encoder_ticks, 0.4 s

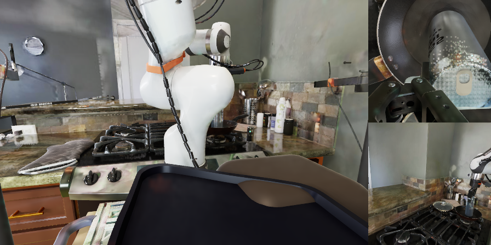R joints -42 -20 9 -143 9 130 -39, 385 -234 194, 10 -1 -100, 1 100 -1, 57. Camera -488 90 295, 96 -18 -20, -18 -98 -2
1566,1820,2155,416,2148,3525,1603,57

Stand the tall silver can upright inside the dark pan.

1574,1823,2154,400,2170,3560,1592,22
